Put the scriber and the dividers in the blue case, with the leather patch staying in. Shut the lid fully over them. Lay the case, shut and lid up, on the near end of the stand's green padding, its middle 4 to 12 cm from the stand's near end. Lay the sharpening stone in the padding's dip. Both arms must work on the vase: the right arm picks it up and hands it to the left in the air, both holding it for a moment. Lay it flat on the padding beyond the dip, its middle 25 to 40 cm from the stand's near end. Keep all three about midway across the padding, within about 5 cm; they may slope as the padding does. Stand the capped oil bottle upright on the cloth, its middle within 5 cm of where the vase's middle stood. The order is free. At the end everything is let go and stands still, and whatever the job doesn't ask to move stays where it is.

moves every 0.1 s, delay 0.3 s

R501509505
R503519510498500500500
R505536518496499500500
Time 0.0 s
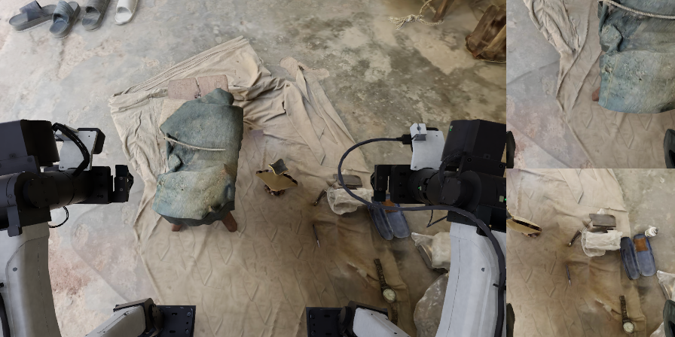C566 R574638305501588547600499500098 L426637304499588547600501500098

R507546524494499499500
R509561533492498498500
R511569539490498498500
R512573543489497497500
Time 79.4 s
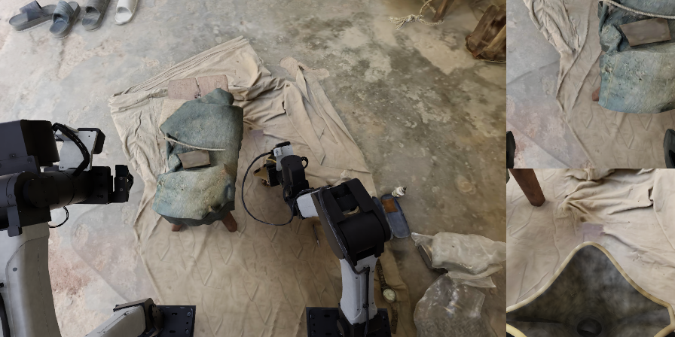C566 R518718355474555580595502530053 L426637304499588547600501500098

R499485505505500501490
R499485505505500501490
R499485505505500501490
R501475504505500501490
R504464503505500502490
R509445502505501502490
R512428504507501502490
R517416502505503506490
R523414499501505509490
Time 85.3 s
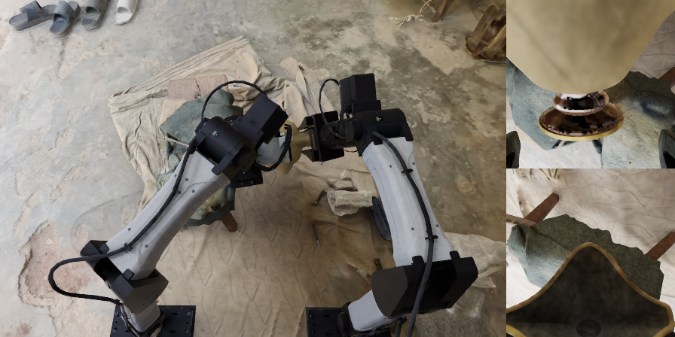C566 R530654338454581537520549415053 L495651327498588547515546413092

R495504501497499505490 L502509516505501495500
R495504501497499505490 L503506513505501495500
R495504501497499505490 L503503511504501495500
R494504501497499505490 L503500507503501496500
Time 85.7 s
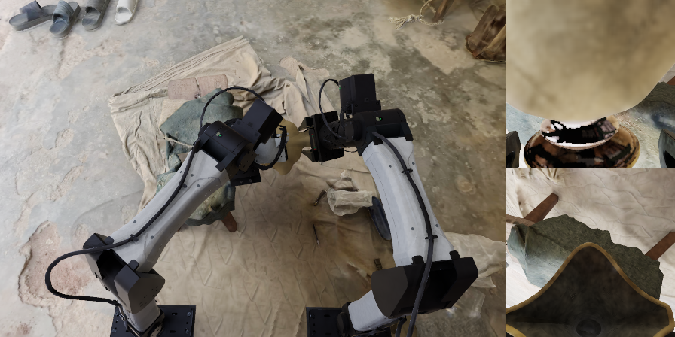C566 R530654338455581536520549415053 L494659331498588548515548413092

R495504501497499504490 L503496503503501496500
R495503501497499504490 L502495501502501497500
R496501500498499503490 L501496499501501497500
R496500500499499503490 L500495499
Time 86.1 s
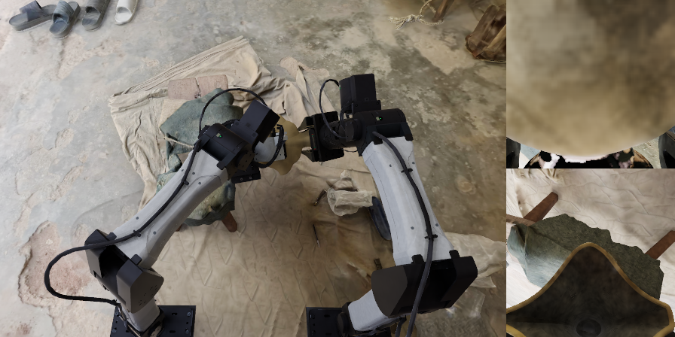C566 R530655338454581536519548415053 L495661334500586550516550415092

R496499500499499503490 L500495499
R496499500499499503490 L499496499
R496499500499499503490 L499496498
R496499500499499503490 L499496498
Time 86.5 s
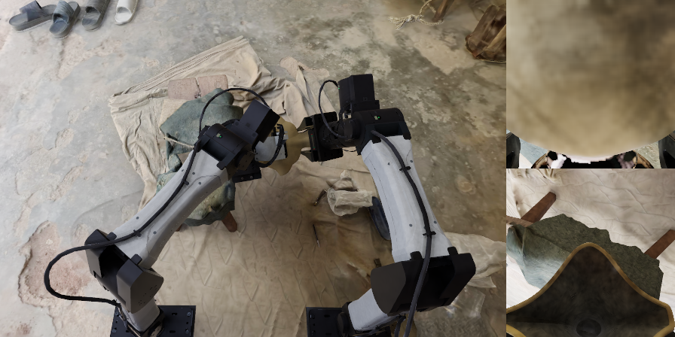C566 R530655338454581535519548414053 L495662335501586551516550415092

R496499500499499503490 L499495498
R496499500499499503490 L499495498
R498499500 L500495498
R499498500 L499495498
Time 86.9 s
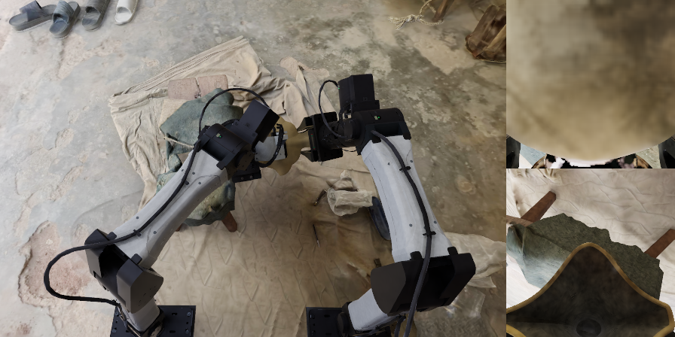C566 R530655338453581535519547414053 L495662335501586551516550415092

R499498500 L499495498
R499498500 L499495498
R499498500 L500495498
R499498500 L499495498
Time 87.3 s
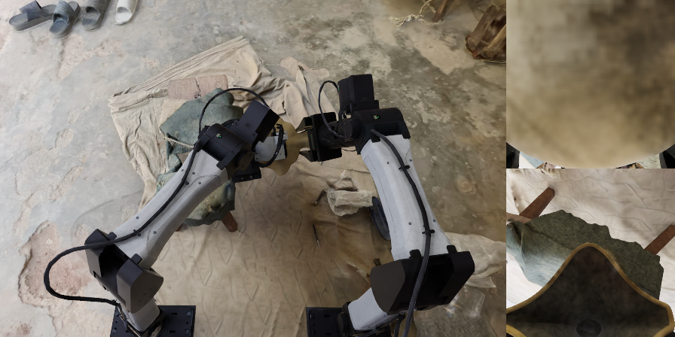C566 R529656338451581534518547414053 L495662335501586551516550415092

R499498500 L500495499
R500498500 L500496499
L500497499
L499497499
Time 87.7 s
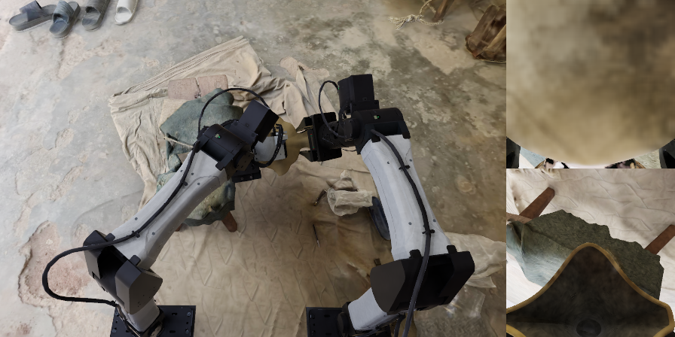C566 R529656338451581534518547414053 L495661335502586551516550415092

L500497499
L500497499
L499497499
L500497499
L499497499
L500497499
L500497499
L500497499501500499460
L500497499501500499460
L499497499501500499460
L497498500501499500472
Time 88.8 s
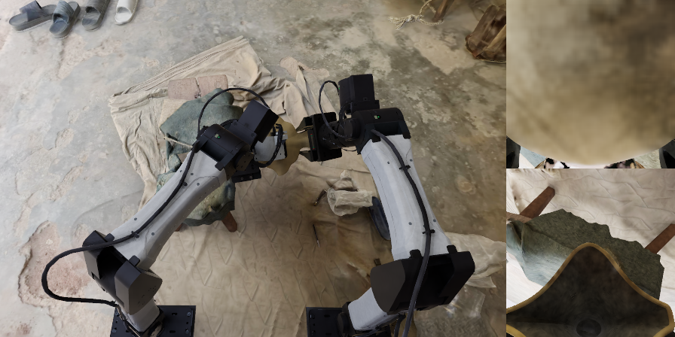C566 R529656338451580534518547413053 L495661335502586551516550415082

L497498500501499499473
L497498500501499499473
L497498500
L497497500
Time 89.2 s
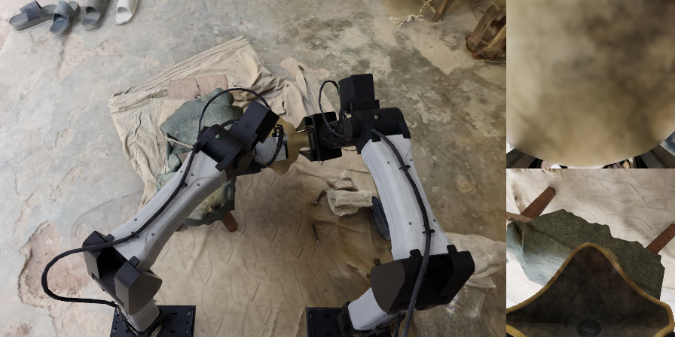C566 R529655338451580534518547414053 L496661334503586551515550415058

L497497500
L497498500
L497498500
L497498500
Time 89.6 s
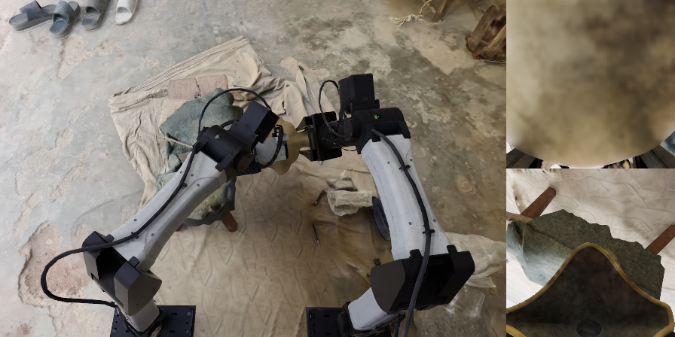C566 R529655338451580534518547414053 L496661334503586551515550415058

L497498500
L497498500
L497498500
L497498500
L498498501
L498498501
L498498501
R500500500500500500538 L498498501
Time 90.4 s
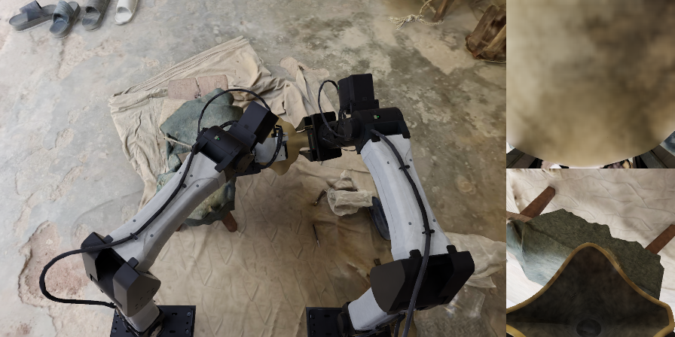C566 R529655338451580534519547414053 L496661334503586551516550415058

R500500500500500500538 L498498501
R502503500500501498526 L499496502
R507515498497502493500 L507487507505499496490
R510521497495503491500 L512482512507499494490
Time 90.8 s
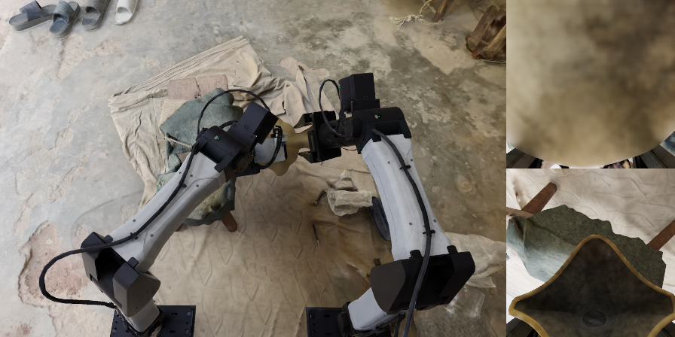C566 R527653338447578534517549415076 L494663333502587549515548414058

R512523497495503490500 L512482512508499494490
R519518495495504490500 L512482512508499494490
R526513493495504489500 L513482512508499494490
R537503492497504489500 L513482513508499494490
